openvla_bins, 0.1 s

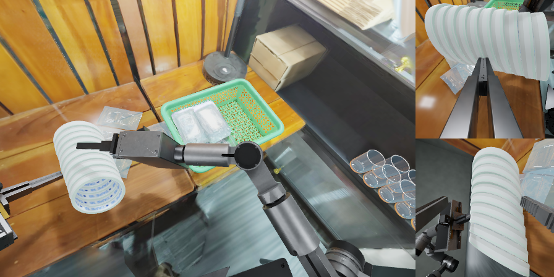R -227 29 420, -98 -1 22, 21 27 94, 92. L -323 82 409, 51 -28 82, 73 64 -23, 0. Camera 559, 12 -48 -87

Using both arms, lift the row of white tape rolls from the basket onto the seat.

126 129 128 128 128 128 255 126 129 128 128 128 128 0
